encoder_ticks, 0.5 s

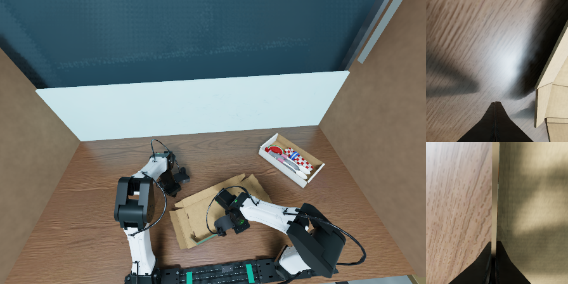R joints 43 89 45 -45 2 -68, 180 -93 29, 4 0 -100, 94 35 3, 2. L joints -8 121 86 -67 6 47, 336 191 34, -21 -7 -98, -79 -58 21, 0. Camera -45 9 872, 65 -4 -76, -8 -100 -2
2536,3062,2561,1536,2067,1276,2,1958,3425,3023,1288,2119,2587,0

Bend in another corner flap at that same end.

2532,3069,2559,1536,2066,1277,0,1915,3321,2874,1321,2142,2564,0
